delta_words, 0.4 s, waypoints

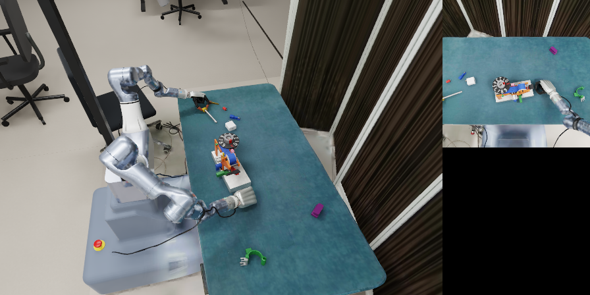R 80 1124 705, -32 53 78, 93 1 37, 0, tips -16 102 95, -37 108 127, -34 77 77, -48 82 64, -65 80 58. L -119 1124 1336, 43 66 -62, 81 1 58, 27, tips -5 99 115, 12 119 146, 13 82 71, 32 78 72, 49 80 66. Camera 1142, -1 75 67, 100 1 0

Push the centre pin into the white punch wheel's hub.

R right 0 tipaway 0 close 1t500500500i500500500m500500500 L right 1 up 27 near 2 tipaway 0 close 27
